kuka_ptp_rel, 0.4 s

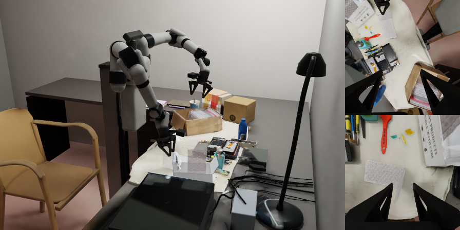R joints -94 45 -134 -104 127 -3 19, 305 -241 97, 32 1 -95, 2 -100 0, 48. L joints -87 66 -80 -116 25 6 -71, 341 100 306, -18 -36 -91, -89 46 -1, 89. Camera 832 -1654 846, -32 88 -34, 94 34 0

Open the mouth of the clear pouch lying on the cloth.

R: PTP_REL {A1 2.75, A2 -1.12, A3 0.14, A4 1.60, A5 -0.66, A6 -1.65, A7 -0.19}
R: GRIP(44.0)
